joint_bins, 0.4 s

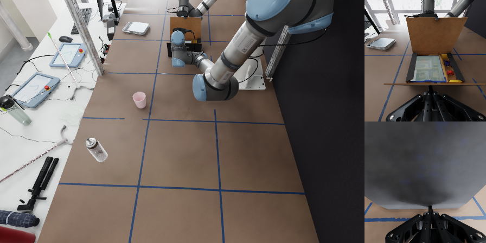R joints 47 -82 69 7 135 -2, 425 -388 39, 2 66 -75, 100 -3 0, 0. L joints -28 -145 -62 -151 -117 3, 432 -148 99, -2 -67 -74, -100 3 0, 0. Camera 372 1111 1020, 2 -57 -82, -100 -3 -1

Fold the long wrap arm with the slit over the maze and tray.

128 128 128 128 128 128 0 130 120 140 124 130 128 0
